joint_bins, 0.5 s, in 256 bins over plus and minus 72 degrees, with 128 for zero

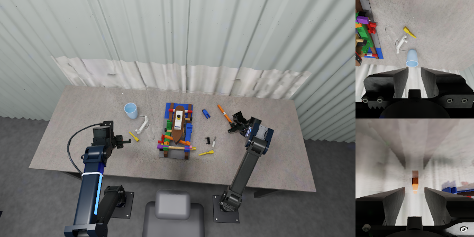R joints -24 148 83 13 -40 -39, 524 -368 27, 69 40 -61, -49 87 1, 35. L joints 7 52 50 -50 0 -1, 252 288 311, 57 8 -82, -13 99 1, 24. Camera -82 -27 1173, 47 2 -88, 4 -100 0

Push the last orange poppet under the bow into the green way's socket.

129 133 131 130 129 129 109 128 128 128 128 128 128 73
